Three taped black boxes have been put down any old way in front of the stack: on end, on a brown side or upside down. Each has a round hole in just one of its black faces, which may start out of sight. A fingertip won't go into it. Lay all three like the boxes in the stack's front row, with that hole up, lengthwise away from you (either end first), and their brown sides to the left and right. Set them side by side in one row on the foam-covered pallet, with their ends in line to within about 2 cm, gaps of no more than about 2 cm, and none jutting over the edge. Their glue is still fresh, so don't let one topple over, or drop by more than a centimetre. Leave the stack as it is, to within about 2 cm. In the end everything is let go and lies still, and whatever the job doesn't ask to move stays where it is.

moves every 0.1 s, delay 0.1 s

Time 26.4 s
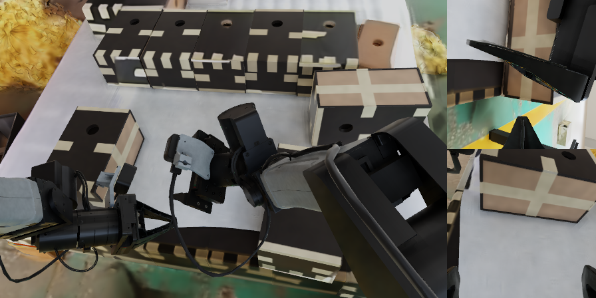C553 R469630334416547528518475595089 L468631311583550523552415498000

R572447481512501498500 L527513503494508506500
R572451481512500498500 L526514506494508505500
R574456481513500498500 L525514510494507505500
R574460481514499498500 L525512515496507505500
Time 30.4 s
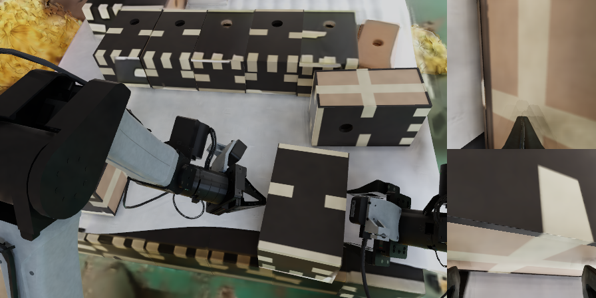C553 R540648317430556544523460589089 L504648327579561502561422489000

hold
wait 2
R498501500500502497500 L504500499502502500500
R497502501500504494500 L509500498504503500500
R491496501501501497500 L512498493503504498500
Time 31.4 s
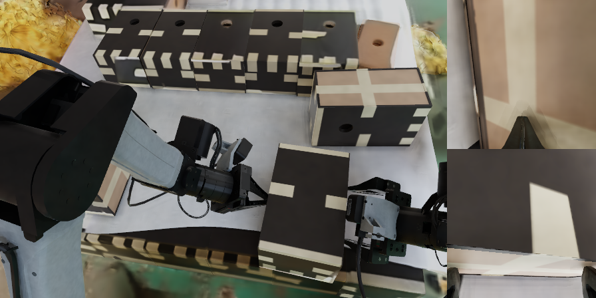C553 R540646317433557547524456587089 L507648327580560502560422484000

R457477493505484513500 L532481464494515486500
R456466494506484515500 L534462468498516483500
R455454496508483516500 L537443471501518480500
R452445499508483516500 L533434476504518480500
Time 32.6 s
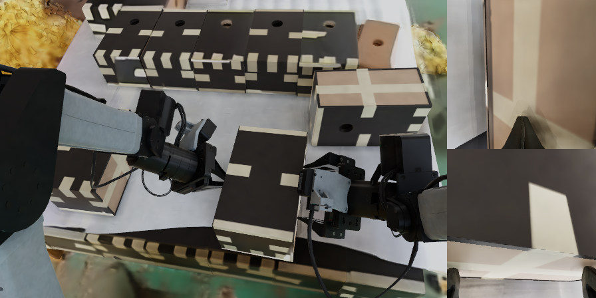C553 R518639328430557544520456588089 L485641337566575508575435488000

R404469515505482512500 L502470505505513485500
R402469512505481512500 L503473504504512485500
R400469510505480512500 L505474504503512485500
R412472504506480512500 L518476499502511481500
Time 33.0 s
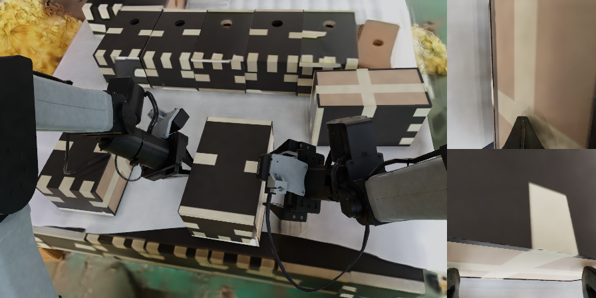C553 R502639335430557543518456588089 L469641343557582510582444487000

R424474498506480513500 L532479494500510477500
R436475492505481513500 L544477487499510475500
R442474491505481512500 L549473485498510474500
R442469491506481512500 L550469486499510473500
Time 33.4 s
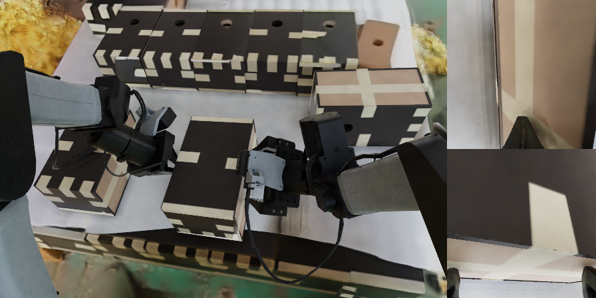C553 R498641337429557542517456588089 L464644345554584511584448485000

R442467490507481513500 L550469486499510473500
R442467490507481513500 L550470485499509473500
R443468489506481513500 L550470485498509473500
R443468489506481512500 L551470484498509473500
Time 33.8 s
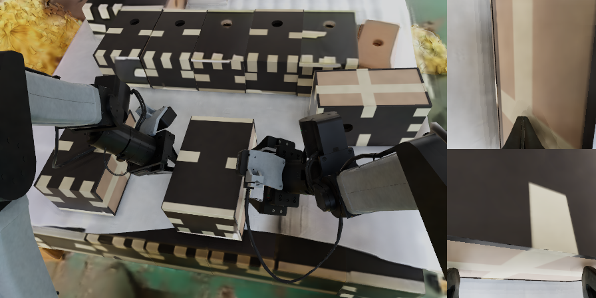C553 R498640338429557542517456588089 L464643346554584511584448484000

R443467489506481512500 L550470485498509473500
R444475493506482512500 L546472487498508475500
R446482497506483511500 L542475489498508476500
R448488500506484510500 L538479490498507477500
R451489500506485510500 L535482490498506478500
R453487499506486510500 L533484490499506480500
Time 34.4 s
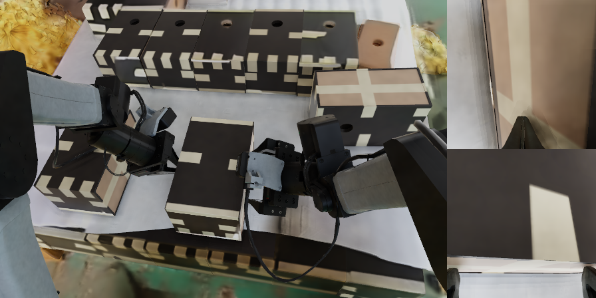C553 R498645339430558542517456588089 L464645345554584510584448485000

R456485499506487509500 L531486491499505481500
R461488499504488508500 L527490491499505483500
R466495499503490506500 L523495489498504485500
R475501498501493503500 L518499489498503489500
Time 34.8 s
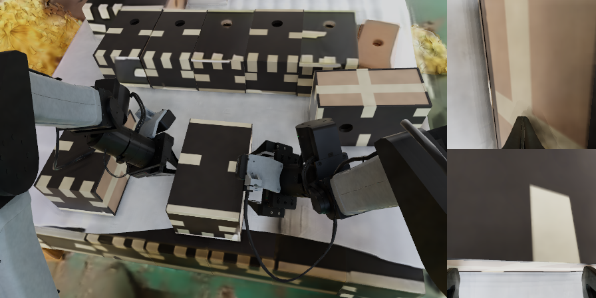C553 R497646339429557542517456588089 L463646346553584510584448485000

R485507496499497501500 L513502489498502492500
R494510495498500499500 L509503491498501495500
R502512493497502497500 L504504493498500497500
R515506487497502497500 L493496493499501497500
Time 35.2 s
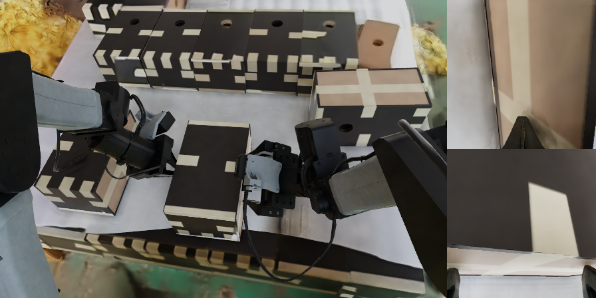C553 R497647339429557542517456588089 L463647346553584510585449485000

R527498483497502498500 L482488494500501498500
R525493484494507502500 L484486495
R519492487491511505500 L486484500502500498500
R510497483485517510500 L491480502503500498500
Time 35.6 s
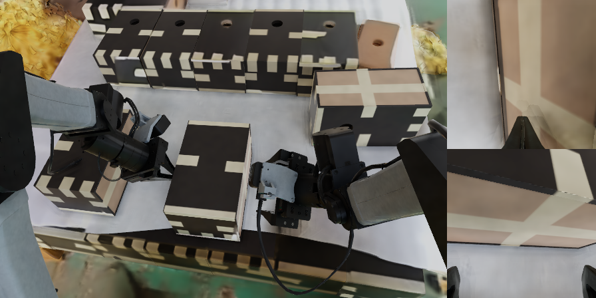C553 R505647333432560542523462590089 L459647344553584508584448486000

R509500482480522514500 L493477500503500498500
R510500486477526516481 L491473501504500498500
R511499490475528517481 L491470502505500498500
R510499495475530519466 L490469502506501498500
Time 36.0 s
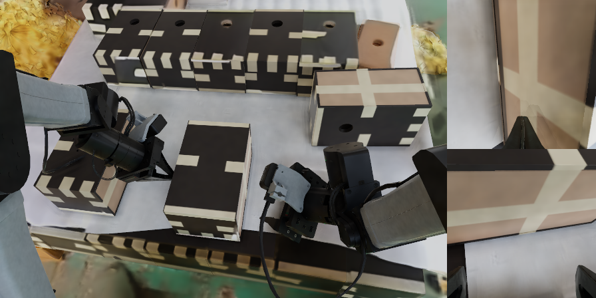C553 R507647326433559545546484588071 L458644342554584506584447487000

R509498497476530520474 L490470501505501499500
R508500498475530521462 L489469499505501499500
R507501498475530521473 L488469498505502499500
R505500500476530522474 L488471492504502498500
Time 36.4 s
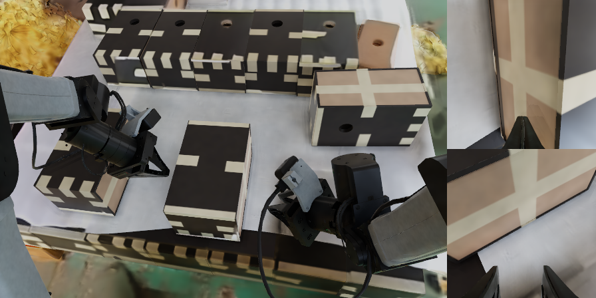C553 R510647325436557551569514571020 L457638341554584504584447486000

R503500500476530522486 L488474488503503498500
R500501500476530523489 L492485485502503498500
R498501499477529524500 L496494483501502497500
R494502498478528525500 L499503481499502497500
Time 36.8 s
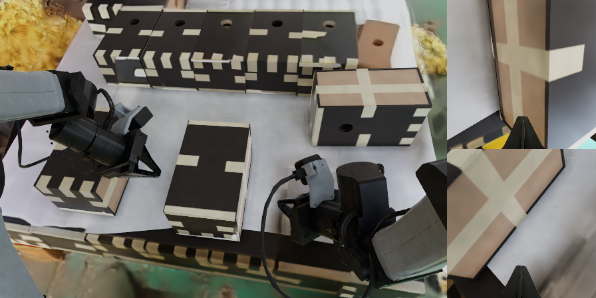C553 R512646325439554559579543543000 L455635337555584503583446484000

R493505495477527525500 L501507480498501497500
R492509494476527526500 L501508483
R491512493476527526500 L502509485499501497500
R490515491476526527500 L502509486
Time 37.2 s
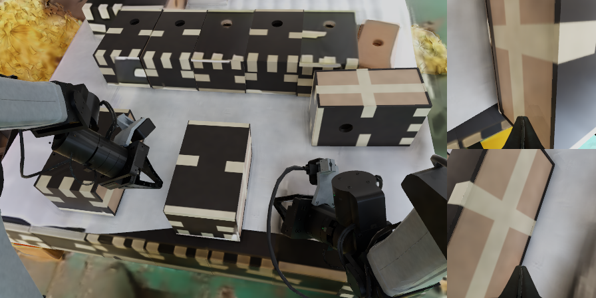C553 R509643324440547565571569515000 L455638333555583500582445485000

R490518489475526527500 L503511487499501497500
R490519488476524526500 L503513487498501497500
R489517489478523525500 L503514487498501497500
R487516489484517518500 L501513488497501497500
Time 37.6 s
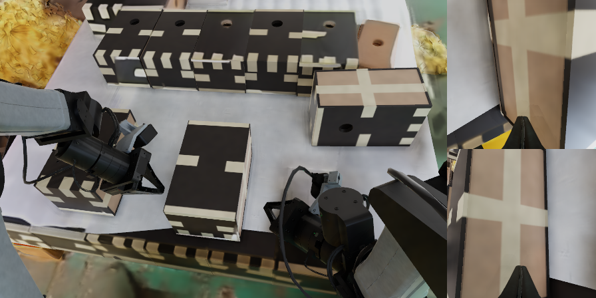C553 R504644321442543569549586487000 L455642332555583500582445484000

R486515488488512512500 L500511489497500497500
R486516495493507505500 L505511490498500497500
R487518502496504501500 L510512490498499498500
R489517507498502499500 L511512489497499497500
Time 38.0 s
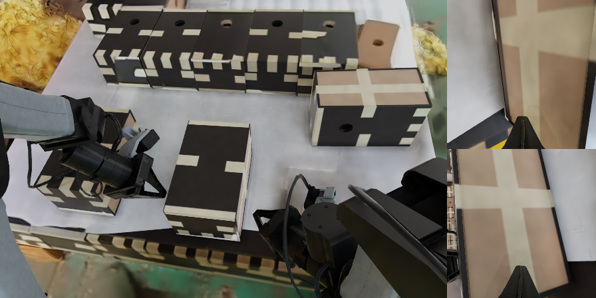C553 R500646319443544570539589476000 L456645332555583501582446483000

R488512510 L512511488496500497500
R490510508 L509508489496500497500
R492511505 L507506489497499498500
R494511503 L506504490497499498500
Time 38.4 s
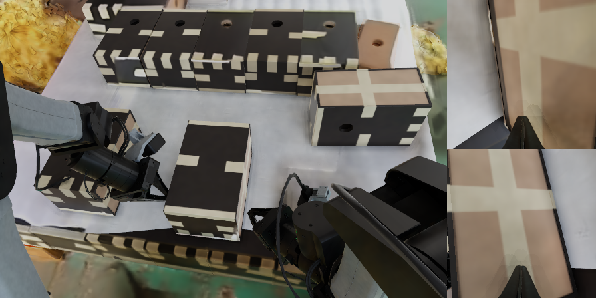C553 R498646321443542570538590477000 L458647332555583501582446482000

R495511502 L505502489496499498500
R495511501 L504501490497499498500
R495511501 L503501490497499498500
R495511501 L503501490497499498500
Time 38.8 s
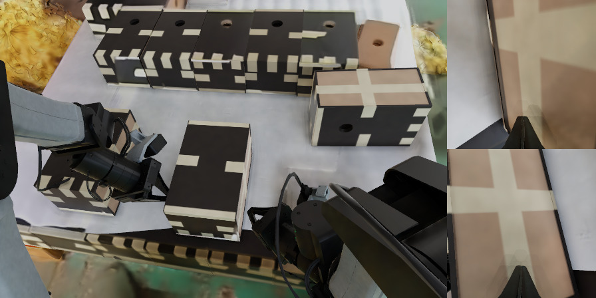C553 R497647322443543570538589477000 L458648331556583500582445483000

R497509500 L503500493498499498500
R499505501 L502499496
R500502501 L501499498
hold
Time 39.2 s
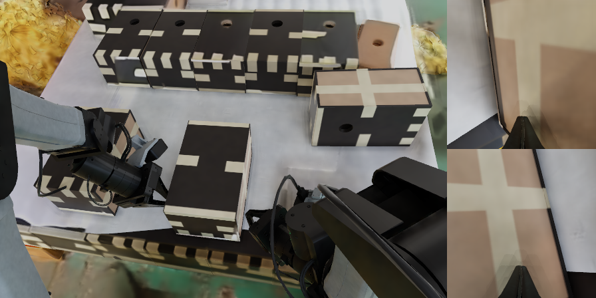C553 R497649322444544570539589476000 L459648329557582498581444485000

L500498501
hold
hold
hold
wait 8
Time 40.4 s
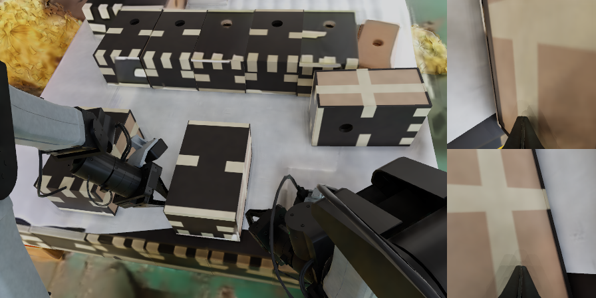C553 R497649322445544570539589475000 L459648329557582499581443485000

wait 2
R496499505496502496500 L502500500504508497500
R492498509492504493500 L505499500507515494500
R484481510498500497500 L510497502507513492500
R476460513507496505500 L513496504504508491500
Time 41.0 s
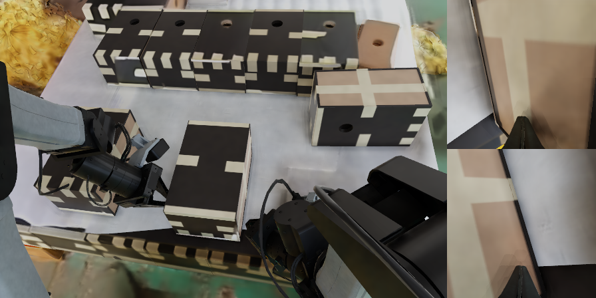C553 R495655320448557564546581465000 L460647328559581497578442476000

R471457507509492509500 L521494503502505488500
R462456501509487511500 L529490501500504484500
R456452499510485512500 L533488500500504482500
R451449497510482513500 L538486499500504480500
R450440500513481512500 L539474504502504479500
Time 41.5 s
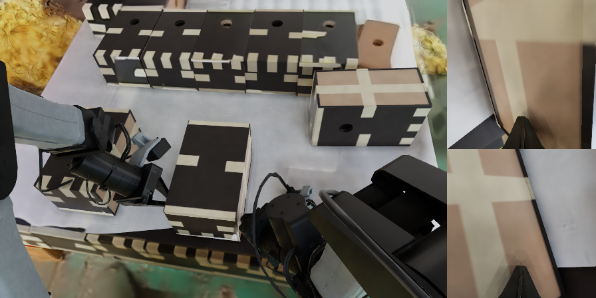C553 R494653321449556565546582466000 L460647328559581497578443474000

R450431503516479512500 L540461509505503478500
R450423498518477509500 L540453505504502478500
R451418493519475506500 L538447498502500478500
R452415482521473503500 L533449483499497479500
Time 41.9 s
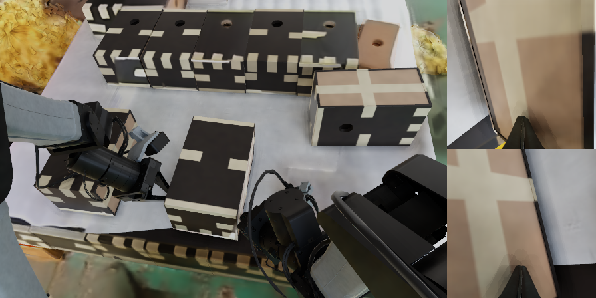C553 R494649321449559563552579468000 L461640330561579501576441473000

R453415471523473501500 L527454468495495480500
R454418461524472500500 L523462455491493481500
R455421459525472500500 L520468451489492482500
R457421461526474501500 L519472451490492483500
